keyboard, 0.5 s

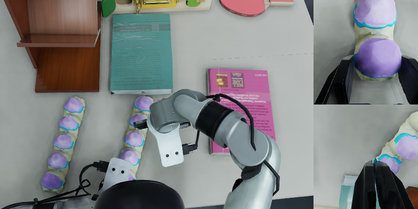R 43 774 298, -2 98 18, -96 3 -27, 3. L -41 842 196, 17 76 63, 96 0 -27, 45. Camera 854, 4 91 42, 100 -5 0

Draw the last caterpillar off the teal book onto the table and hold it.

R> d23 f35 s8 i1 q17 l10 x3 L> x6
